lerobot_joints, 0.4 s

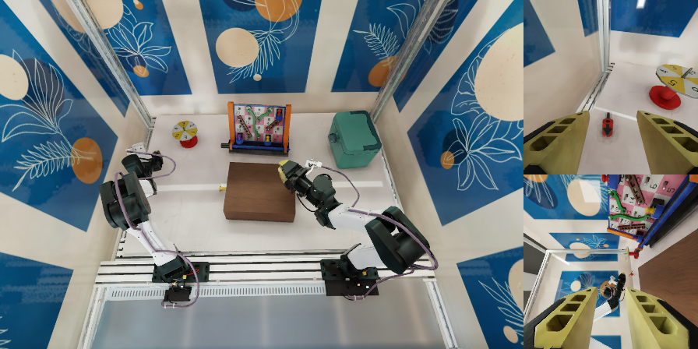R joints 33 80 23 56 -9 90, 321 -65 211, 74 67 -2, -1 -1 -100, 34. L joints 26 110 47 42 11 1, 461 488 97, 91 22 -36, 26 -96 7, 59. Camera -146 7 973, 50 0 -87, -2 -100 -1
{"right_j1.pos": 33.2, "right_j2.pos": 80.2, "right_j3.pos": 23.5, "right_j4.pos": 56.4, "right_j5.pos": -9.3, "right_j6.pos": 89.8, "right_grip.pos": 36, "left_j1.pos": 25.9, "left_j2.pos": 109.9, "left_j3.pos": 46.9, "left_j4.pos": 41.8, "left_j5.pos": 11.3, "left_j6.pos": 0.8, "left_grip.pos": 64}

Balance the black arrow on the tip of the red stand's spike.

{"right_j1.pos": 33.2, "right_j2.pos": 80.2, "right_j3.pos": 23.5, "right_j4.pos": 56.4, "right_j5.pos": -9.3, "right_j6.pos": 89.8, "right_grip.pos": 37, "left_j1.pos": 27.0, "left_j2.pos": 112.2, "left_j3.pos": 48.8, "left_j4.pos": 41.3, "left_j5.pos": 12.7, "left_j6.pos": 4.8, "left_grip.pos": 65}
